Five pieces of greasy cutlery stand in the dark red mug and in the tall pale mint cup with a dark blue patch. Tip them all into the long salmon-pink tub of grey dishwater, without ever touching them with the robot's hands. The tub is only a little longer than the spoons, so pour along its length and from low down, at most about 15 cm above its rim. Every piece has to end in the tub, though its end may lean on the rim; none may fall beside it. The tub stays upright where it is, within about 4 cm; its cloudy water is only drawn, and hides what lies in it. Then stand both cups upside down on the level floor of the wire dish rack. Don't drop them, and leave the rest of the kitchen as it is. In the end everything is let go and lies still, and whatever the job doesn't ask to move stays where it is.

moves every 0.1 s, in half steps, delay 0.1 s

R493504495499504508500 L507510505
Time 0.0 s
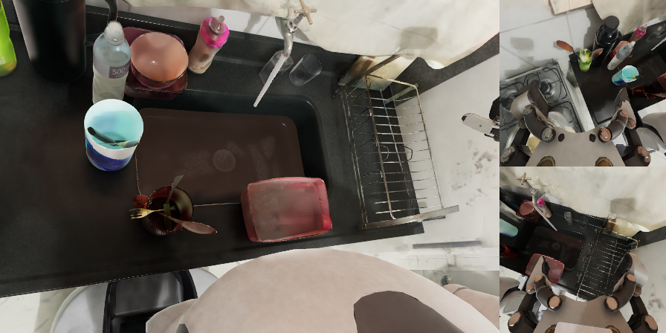C560 R656579323463559572589501545121e681575205 L431578294518557580597501477121e430590189

R484510489495510517500 L515520509
R468522474490518535500 L532546516496500499500
R457530464488524549500 L545564524494498499500e506496479
R445542454483528564500 L564588527494500499500e509496473
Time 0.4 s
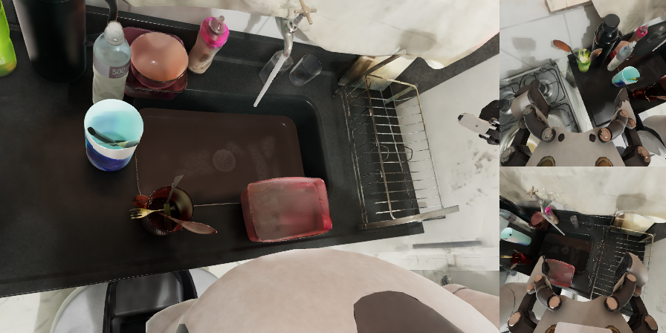C560 R651581320459554573591520536121e678577200 L435583297518557580598501478121e431591188

R436548448481532578500 L575604525494502499500
R432554446478528583500 L584610518496504499500
R430554445477522585500 L589608513500506500500
R427554453475516587500 L592608495508512499500
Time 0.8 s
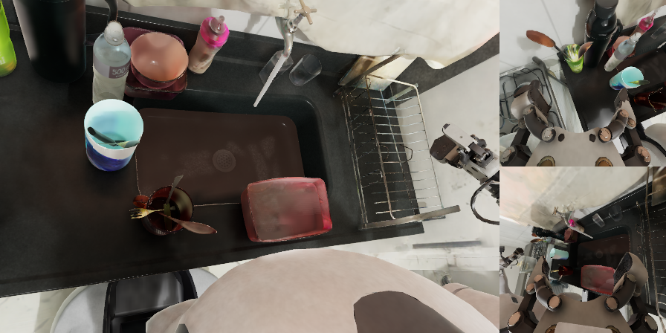C560 R638591310447538576569571513121e669582185 L449602303518558579597501478121e434592182

R424554459475512589500 L594606484513516498500
R414554471471506588500 L595606468519522493500
R406552480467502588500 L594600459526530490500
R394552490459498584500 L588604460525532484500
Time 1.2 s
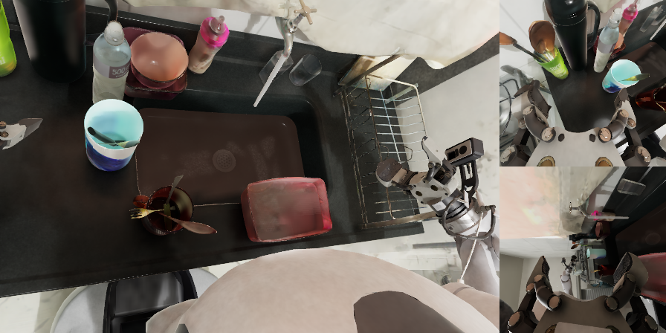C560 R622603303435515575514599492121e661588178 L467622300530546584593505464121e444599173

R387552499455498584500 L583606466524534480500
R375550507450494579500 L573598478520532479500
R370548512447494574500 L563586488516530480500
R369546518446494568500 L551566501513524486500
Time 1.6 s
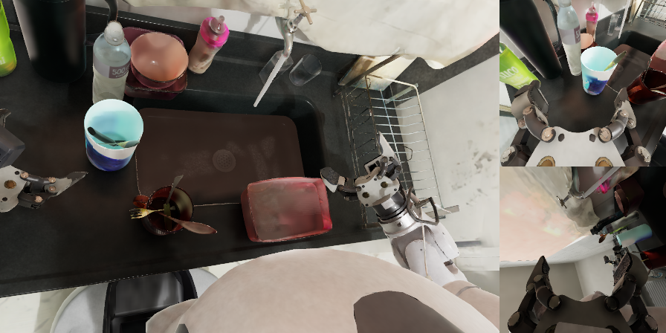C560 R599614304432500573458582461121e662596184 L483641294555526579582503442121e453606170

R368544522446492564500 L541556507510518488500e478520545
R378536526454492555500 L531536511507512493500e469504539
R388530527457494547500 L521530508500508498500
R410520525467496537500 L511510506
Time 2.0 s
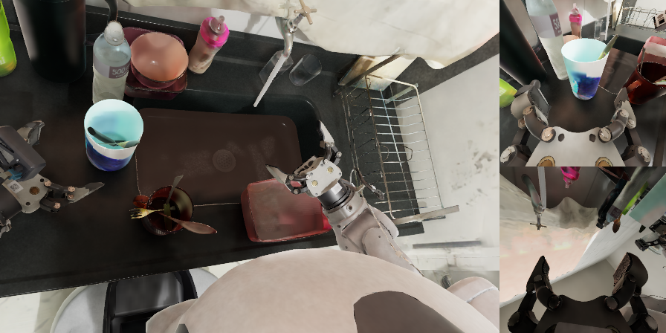C560 R574623308430498571433537436121e659612196 L491651295566516574574501433121e451610177

R427512522477496529500 L502504502
R452508520485498518500 Le479484506
R469504517492498509500 Le474482508
R486500510
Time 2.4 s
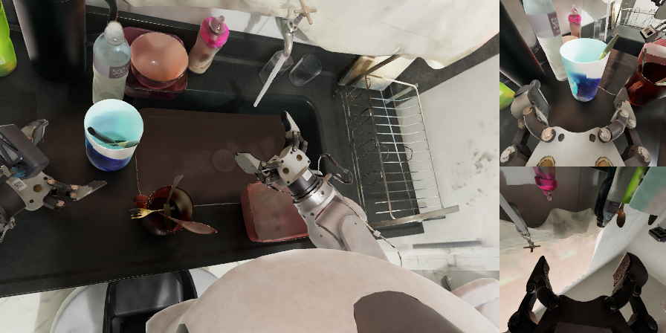C560 R560626312429497570430515430121e650623202 L492651296566516573574501433121e449609179

R495500503
hold
hold
hold
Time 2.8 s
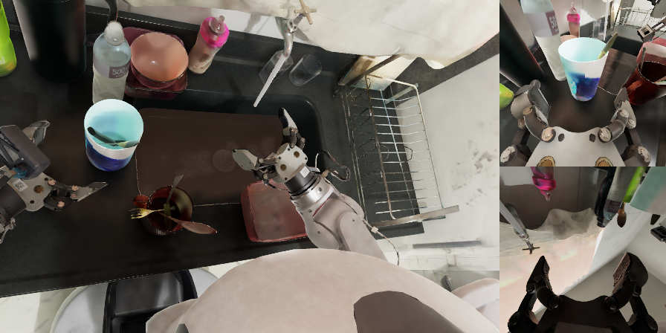C560 R559626312429496570430514430121e649625203 L492652296567516573574501432121e448609179

hold
hold
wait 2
L509502510
L517506517
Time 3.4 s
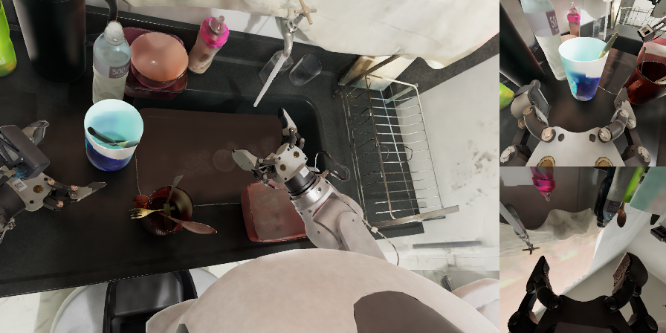C560 R559626312429496570430514430121e649625203 L492652296567516573574501432121e447609180

L536510537
L548514551
L552510553
L548506553
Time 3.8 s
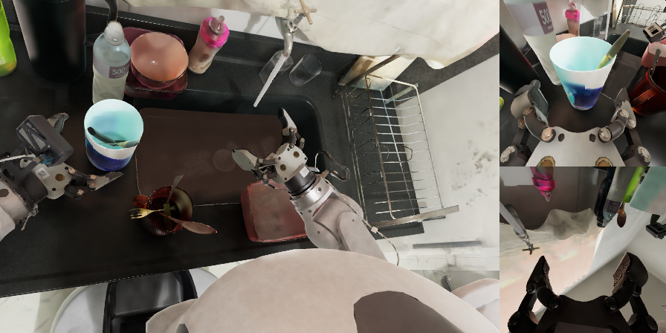C560 R559626312429496570430514430121e649625203 L499655303566517573574500433121e450614185

L536504539
L524500526
L510500514502500500460
L503498507502500500460
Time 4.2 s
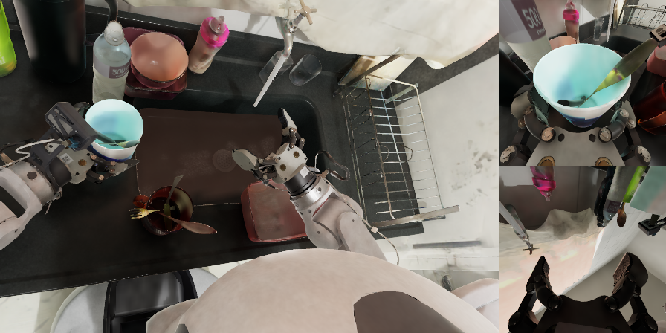C560 R559626312429496570430514430121e649625203 L505657309567516573574501432115e453619191

L502498502500500500460
L502498502500500500460
L502498502500500500460
L500498502500500500460
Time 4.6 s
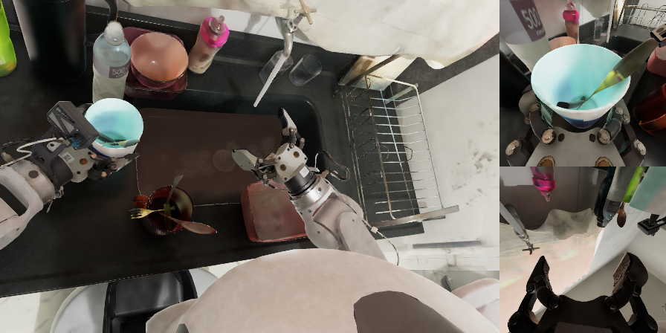C560 R559626312429496570430514430121e649625203 L505657309567516573574501433103e453620191

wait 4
L502488500
L504476501502498500490
L516446501507498497490
L524426502509496495490
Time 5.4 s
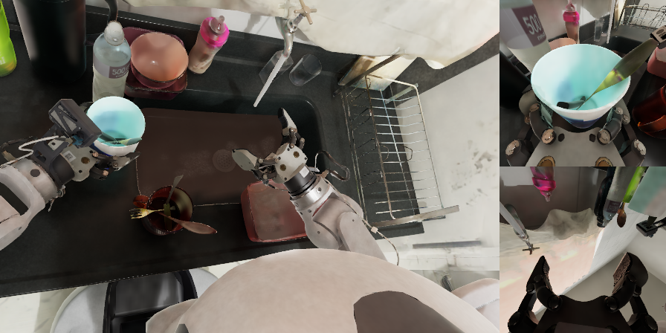C560 R559626312429496570430514430121e649625203 L506654310566516573574501433103e454619190

L538408504511496494490
L548400506512496492490
L558396508512494490490
L561398510512494492490
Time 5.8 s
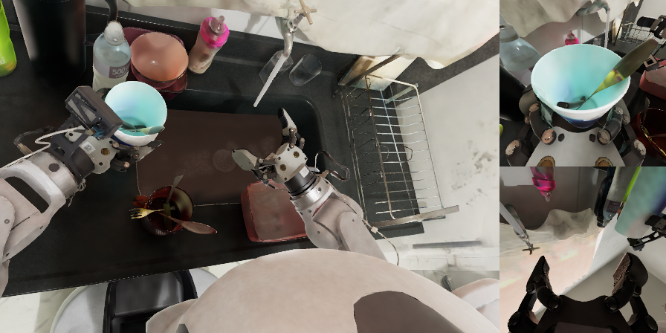C560 R559626312429496570430514430121e649625203 L514637311563510577577503436103e456620189

L569402512512496492490
L572402516514496492490
L580412520511496494490
L585418523509496495490
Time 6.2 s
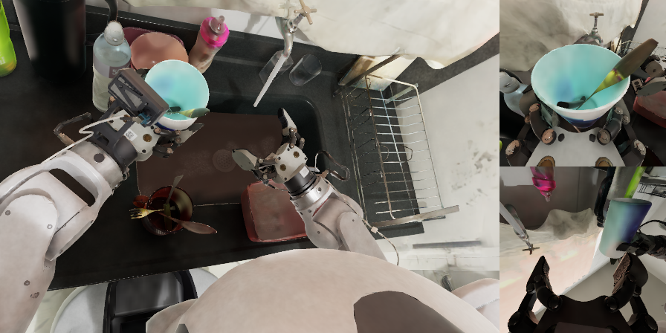C560 R559626312429496570430514430121e649625203 L527620315560502580580503440103e463625192

L590434530507498497490
L590448534504498499490
L576474531502500500490
L564488527500502502490
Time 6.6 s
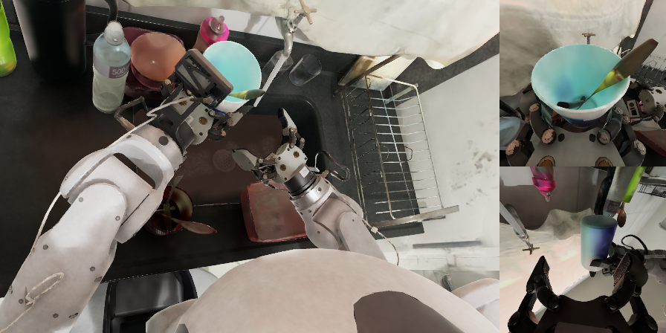C560 R559626312429496570430514430121e649625203 L544610321557501582582504443103e473632203

L541500521
L526496515
L511498508
L504494503
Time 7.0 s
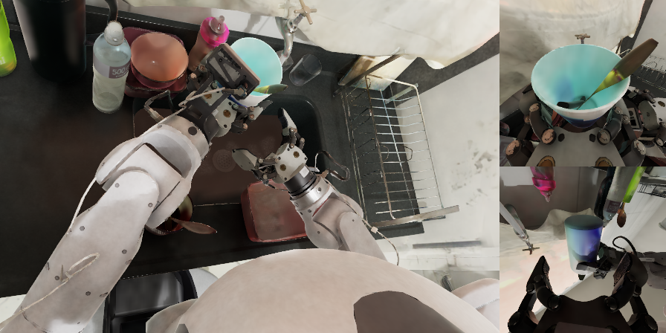C560 R559626312429496570430514430121e649625203 L551611325558503582581505442103e478633210

L502494500
L502494500
L500494500
L500492500
L500494500
L500496500
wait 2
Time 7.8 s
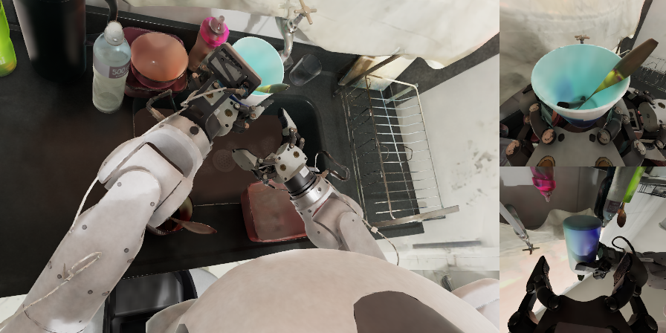C560 R559626312429496570430514430121e648625204 L551611325558502582581505442103e479633210

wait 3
R490500509
R481500519
R463498536498500502500
R449496550
R444490553
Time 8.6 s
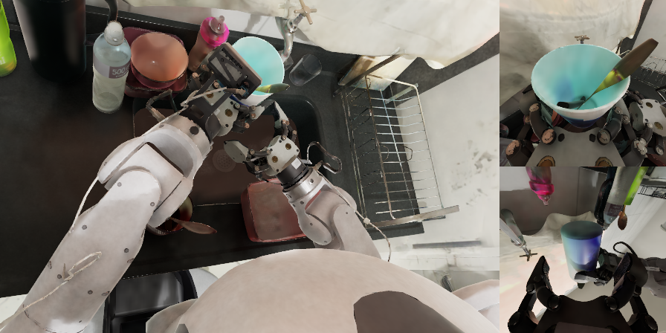C560 R554627317429498570430513429121e644629208 L551611325558502582581505442103e479633210

R446490554
R463492538
R475492526
R490496512500500500460
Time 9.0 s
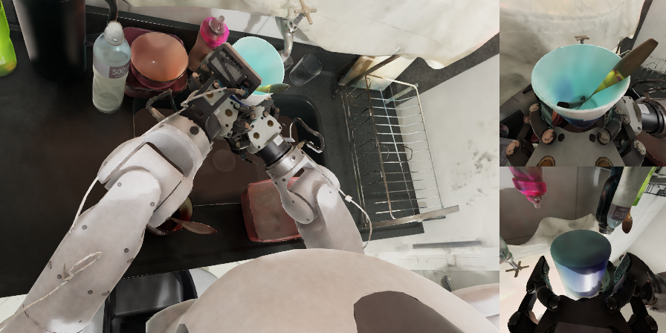C560 R545626326429497570430512429121e636635217 L551611325558502582581505442103e479633210

R495498503500500500460
R500500500500500500460
R500498500502500500460
R498498500502500500460
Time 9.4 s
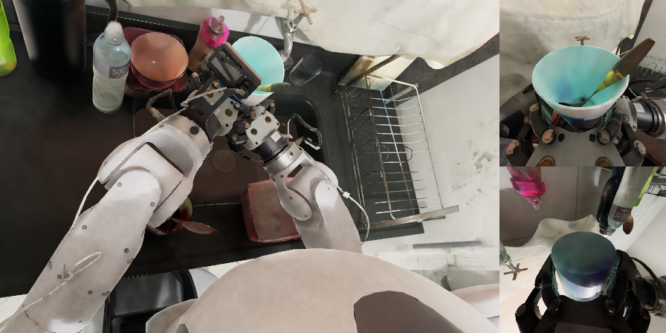C560 R544626327429497570430512429096e635635219 L551610325558501582581505442103e479633210

R498498498500500500460
R498498498
hold
hold
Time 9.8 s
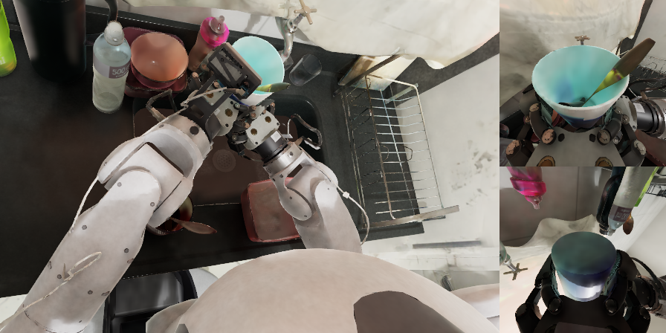C560 R544626327429497570430513430096e634635219 L551610325558501582581505442103e479633210

hold
L500500500498500502519
L500500500498500502519
L500500500500500500517
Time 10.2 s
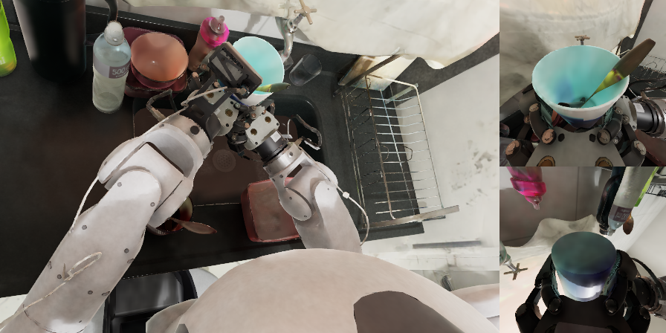C560 R544626327429498570430512429096e634635219 L551610325558502582581505442110e479633210

R504496503 L500504500
R503496505 L500508500
R504498503 L500508500
L500504500
